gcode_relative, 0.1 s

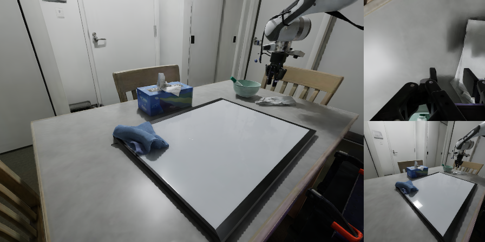R 600 -494 79, -2 -2 -100, -88 47 1, 42. Camera 182 518 327, 67 -58 -46, -64 -77 4

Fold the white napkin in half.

G91 G1 X-9.6 Y5.3 Z18.6 A-0.1 B-0.2 C0.0 S82.5
